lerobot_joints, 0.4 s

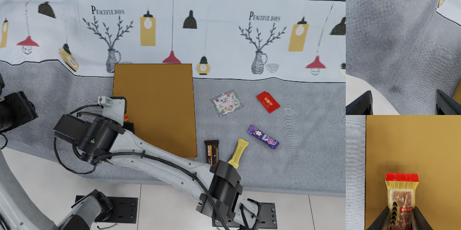R joints 69 122 121 -77 25 63, 230 165 174, 47 2 -88, 6 -100 1, 21. L joints 38 74 92 -78 4 6, 232 396 289, 43 26 -87, 51 -86 0, 60. Camera 52 8 806, 34 1 -94, 4 -100 0
{"right_j1.pos": 69.0, "right_j2.pos": 121.9, "right_j3.pos": 121.1, "right_j4.pos": -77.3, "right_j5.pos": 25.5, "right_j6.pos": 62.6, "right_grip.pos": 21, "left_j1.pos": 37.9, "left_j2.pos": 74.4, "left_j3.pos": 92.1, "left_j4.pos": -77.8, "left_j5.pos": 3.7, "left_j6.pos": 6.5, "left_grip.pos": 61}

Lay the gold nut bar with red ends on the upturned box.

{"right_j1.pos": 69.4, "right_j2.pos": 121.7, "right_j3.pos": 117.5, "right_j4.pos": -73.4, "right_j5.pos": 26.7, "right_j6.pos": 62.8, "right_grip.pos": 18, "left_j1.pos": 37.9, "left_j2.pos": 74.4, "left_j3.pos": 92.1, "left_j4.pos": -77.8, "left_j5.pos": 3.7, "left_j6.pos": 6.5, "left_grip.pos": 61}
